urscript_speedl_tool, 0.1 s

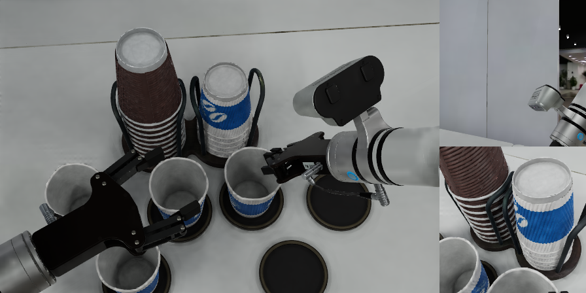R 73 687 352, -50 78 39, 76 17 63, 5. L -51 533 241, 84 0 54, 54 0 -84, 63. Camera 782, 0 88 47, 100 0 0

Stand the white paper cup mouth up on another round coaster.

speedl(in_tool([-0.001, 0.001, 0.003, 0.01, -0.08, 0.04]), a=5) # right
rq_move(183) # right
speedl(in_tool([0.000, 0.000, 0.000, 0.00, 0.00, 0.00]), a=5) # left
rq_move(2) # left
